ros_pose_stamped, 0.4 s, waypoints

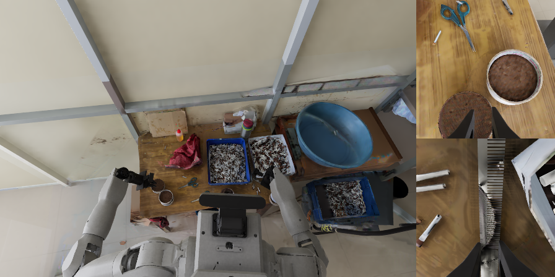R 462 -277 14, 1 2 -100, 86 -51 0, 15. L 394 382 123, 0 -68 -74, -100 0 0, 15. Camera -17 54 1432, 49 2 -87, 5 -100 0
right_pose: {position: {x: 0.4623, y: -0.2767, z: 0.0138}, orientation: {x: -0.868, y: -0.496, z: -0.008, w: 0.004}}
right_gripper: {position: 0.0147}
left_pose: {position: {x: 0.3941, y: 0.3824, z: 0.1228}, orientation: {x: 0.658, y: -0.660, z: 0.256, w: 0.256}}
left_gripper: {position: 0.0154}

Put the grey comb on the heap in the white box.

right_pose: {position: {x: 0.4533, y: -0.2637, z: 0.0406}, orientation: {x: -0.912, y: -0.406, z: -0.046, w: 0.021}}
right_gripper: {position: 0.0000}
left_pose: {position: {x: 0.3961, y: 0.3837, z: 0.1243}, orientation: {x: 0.659, y: -0.660, z: 0.256, w: 0.254}}
left_gripper: {position: 0.0166}
